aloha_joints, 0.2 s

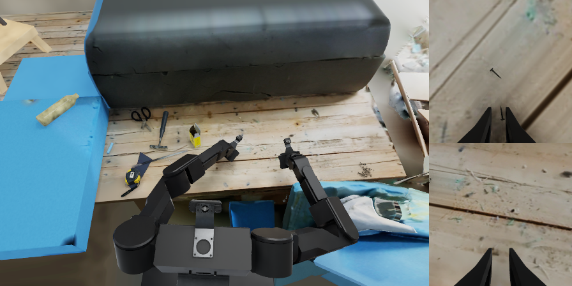R joints -30 52 34 -90 -58 -2 51, 517 -343 133, 62 20 -76, 31 -95 0, 17. L joints 58 9 -72 32 54 -2 -51, 587 -96 13, 29 -26 -92, -66 -75 0, 14. Camera -168 -41 1265, 55 3 -83, 5 -100 0
[1.012, 0.153, -1.252, 0.555, 0.934, -0.030, -0.894, 0.14, -0.529, 0.910, 0.597, -1.563, -1.015, -0.037, 0.896, 0.17]

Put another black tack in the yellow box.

[1.004, 0.152, -1.252, 0.554, 0.936, -0.032, -0.893, 0.06, -0.526, 0.908, 0.598, -1.566, -1.013, -0.039, 0.894, 0.18]
